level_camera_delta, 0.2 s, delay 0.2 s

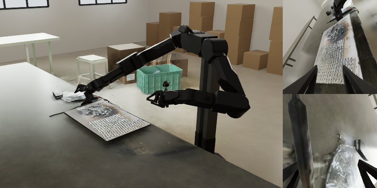R -432 756 1989, -80 60 2, -49 -68 54, 98. L 52 622 1601, -86 28 44, 50 64 58, 46. Camera 803, 0 34 94, 100 0 0

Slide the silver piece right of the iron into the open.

R518517497486491476502 L500500500500500500499
